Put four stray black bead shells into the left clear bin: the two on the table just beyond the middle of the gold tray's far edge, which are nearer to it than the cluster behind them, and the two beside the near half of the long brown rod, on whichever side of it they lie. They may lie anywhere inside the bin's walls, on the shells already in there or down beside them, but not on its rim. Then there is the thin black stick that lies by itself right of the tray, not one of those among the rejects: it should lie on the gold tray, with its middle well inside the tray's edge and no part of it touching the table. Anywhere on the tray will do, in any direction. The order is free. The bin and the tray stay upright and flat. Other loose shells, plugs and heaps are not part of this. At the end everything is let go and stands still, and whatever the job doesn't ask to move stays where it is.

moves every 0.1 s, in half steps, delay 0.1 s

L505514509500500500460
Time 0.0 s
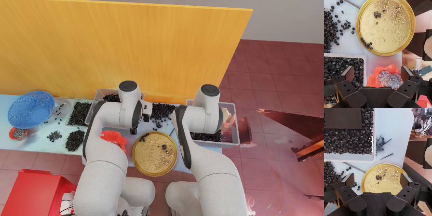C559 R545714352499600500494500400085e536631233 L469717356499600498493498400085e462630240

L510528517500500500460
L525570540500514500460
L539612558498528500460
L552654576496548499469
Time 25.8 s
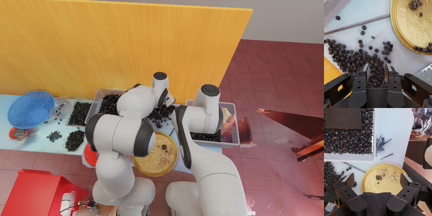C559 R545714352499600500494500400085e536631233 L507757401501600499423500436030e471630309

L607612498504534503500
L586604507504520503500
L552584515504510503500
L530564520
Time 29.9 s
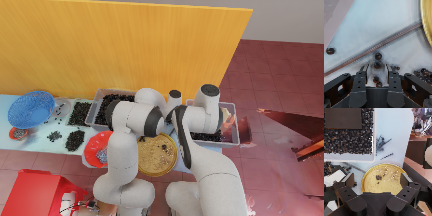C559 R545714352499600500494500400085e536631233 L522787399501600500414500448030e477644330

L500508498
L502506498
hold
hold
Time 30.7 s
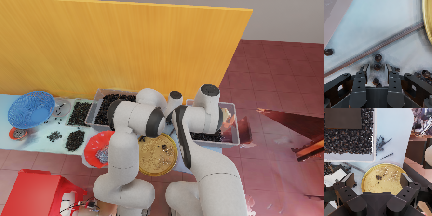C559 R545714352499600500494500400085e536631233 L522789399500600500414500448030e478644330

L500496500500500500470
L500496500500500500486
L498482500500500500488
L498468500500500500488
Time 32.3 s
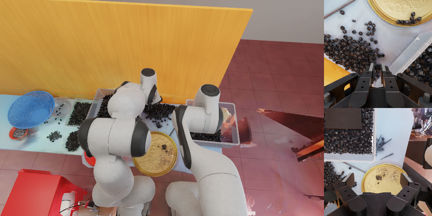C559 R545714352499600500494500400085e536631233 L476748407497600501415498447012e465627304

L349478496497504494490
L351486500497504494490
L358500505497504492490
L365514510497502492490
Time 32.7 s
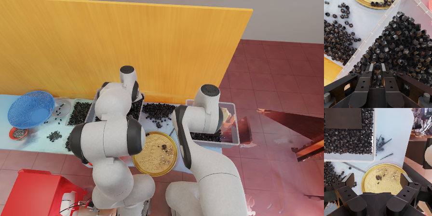C559 R545714352499600500494500400085e536631233 L450746407496600501415497447012e461627303

L395536512497502492490
L423554516497504492490
L461558519497504490490
L487554518497504492490
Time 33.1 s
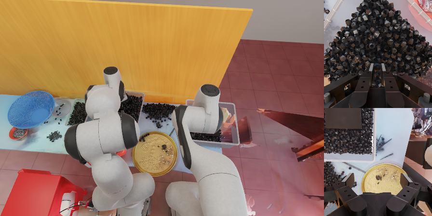C559 R545714352499600500494500400085e536631233 L433751407496600500415497447012e457628306

L504534517499504492490
L508516515501504492490
L509502511501504492490
L509496509501504492490
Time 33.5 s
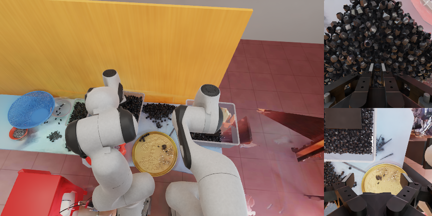C559 R545714352499600500494500400085e536631233 L433756408497600499415497447012e455630310

L509496509501504492518
L509496507501504492518
L507498505499502494518
L506500503499500496510
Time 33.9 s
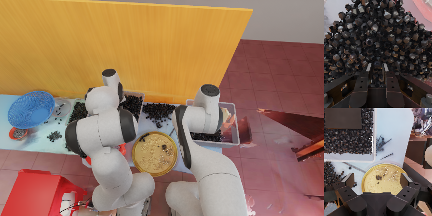C559 R545714352499600500494500400085e536631233 L433755409499600501414499448030e455630310

hold
hold
hold
hold
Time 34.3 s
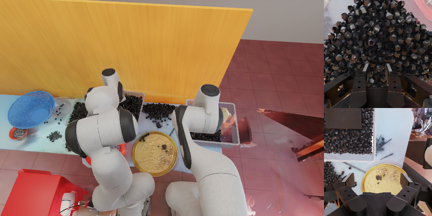C559 R545714352499600500494500400085e536631233 L434755409500600500414500448030e455630310

hold
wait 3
L510488497
L521476495
L564462490500496500500
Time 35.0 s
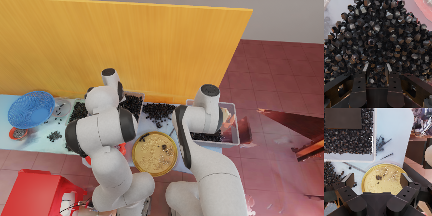C559 R545714352499600500494500400085e536631233 L435755409500600499414500449030e456630310

L603452482502492500500
L645450473502484502500
L673452463502478502500
L686466452502474502500
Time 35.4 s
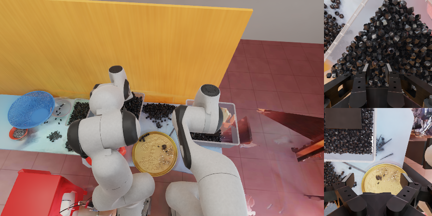C559 R545714352499600500494500400085e536631233 L452750410501600499417501445030e459629308

L685478448501470504500
L677494447501468504500
L670504448501466504500
L664518453501466504500
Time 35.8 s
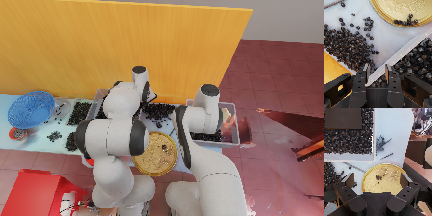C559 R545714352499600500494500400085e536631233 L482748405501600498425500433030e466627304

L661528457503466504500
L656550464503468504500
L651572472503472504500
L630602479503476504500
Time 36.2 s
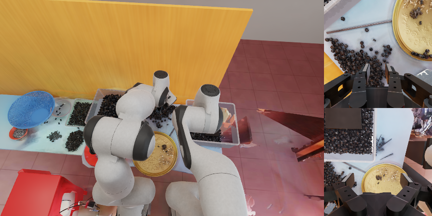C559 R545714352499600500494500400085e536631233 L509752399502600498437500422030e471629306

L612622489503480504500
L577626498503486504500
L550620507503492504500
L522592513505496505500
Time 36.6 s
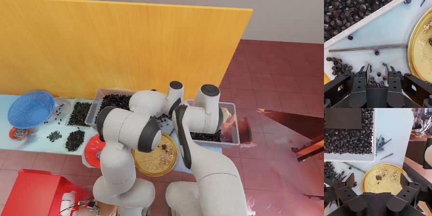C559 R545714352499600500494500400085e536631233 L524769395502600497443499418030e476634316

L504564517505498505500
L496532516507498505500
L496510514507500505500
L496498512509500507500
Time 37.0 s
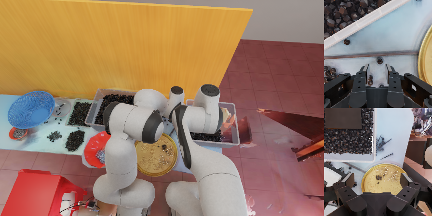C559 R545714352499600500494500400085e536631233 L525778396503600496444498417030e477639323

L499496508509500507500
L497496506507500507500
L497498504507500507500
L498498502505500505500
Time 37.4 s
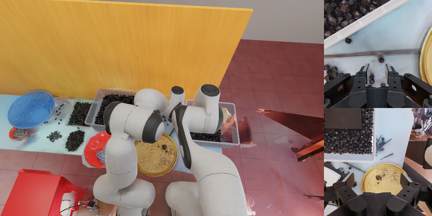C559 R545714352499600500494500400085e536631233 L525778397501600498444499417030e478639323

hold
L498496500
L496496499
L494496499
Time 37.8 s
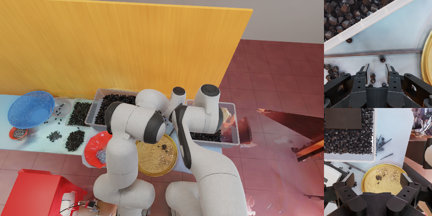C559 R545714352499600500494500400085e536631233 L525778397500600499444499417030e478639323

L496496497
L496496497
L499498496
L499498496
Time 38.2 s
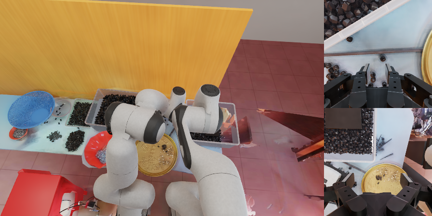C559 R545714352499600500494500400085e536631233 L525777398500600500444500417030e478639323

L499500494
L497500494
L499500494
hold
hold
